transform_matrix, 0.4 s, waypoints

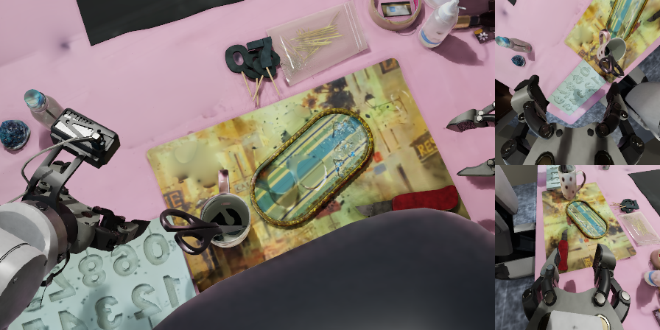R 270 -354 126, 20 88 -44, 97 -23 -1, 65. L 363 134 237, 26 -35 -90, -76 -64 3, 110. Camera 183 12 1005, 20 -8 -98, -38 -93 0
right matrix: 0.107 0.973 0.203 0.270 0.422 -0.230 0.877 -0.354 0.900 -0.008 -0.436 0.126; gripper: 0.065
left matrix: 0.590 -0.765 0.260 0.363 -0.680 -0.644 -0.351 0.134 0.436 0.030 -0.900 0.237; gripper: 0.110

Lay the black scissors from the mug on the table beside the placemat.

left matrix: 0.341 -0.938 -0.070 0.318 -0.918 -0.316 -0.238 0.086 0.201 0.145 -0.969 0.232; gripper: 0.108
